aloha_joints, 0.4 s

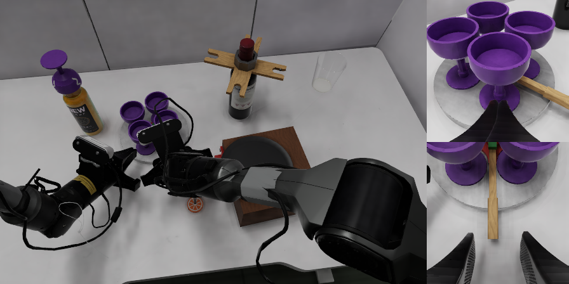R joints 55 124 -80 -39 32 66, 345 55 66, 53 18 -83, 34 -94 1, 36. L joints -13 116 -31 24 -57 -3, 382 151 58, 73 -50 -46, -56 -83 1, 0. Camera 17 1 694, 51 -5 -86, -10 -99 0
[-0.222, 2.021, -0.537, 0.427, -0.995, -0.047, 0.00, 0.966, 2.159, -1.397, -0.681, 0.565, 1.143, 0.36]

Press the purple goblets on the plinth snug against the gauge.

[-0.267, 2.067, -0.588, 0.357, -0.973, -0.028, 0.00, 0.966, 2.159, -1.397, -0.681, 0.565, 1.143, 0.37]
